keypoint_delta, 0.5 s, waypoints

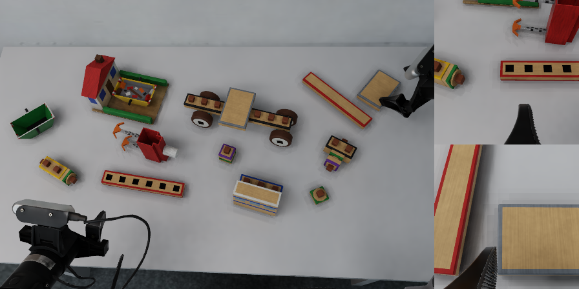R 377 794 503, -51 71 48, 66 -4 75, 99. L -277 677 175, 12 65 75, 98 2 -18, 56. Camera 849, -5 91 41, 100 6 0

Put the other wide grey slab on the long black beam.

R501506498494498496500502502 L500500500505500499496500501
